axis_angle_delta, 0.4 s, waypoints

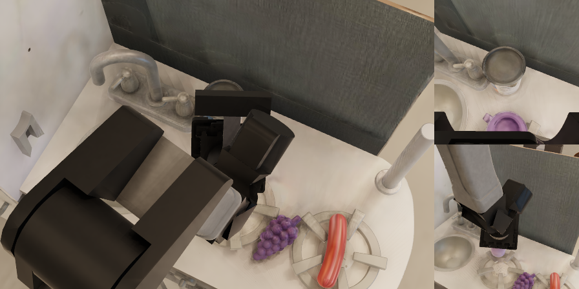R 340 -3 67, 59 33 -73, 45 -89 -4, 47. Camera 76 -126 883, 33 17 -93, 46 -89 0

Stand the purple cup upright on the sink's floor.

position: -5.4 13.9 0.3; rotation: -0.05 -0.18 -0.98 19.5; gripper: 4.1
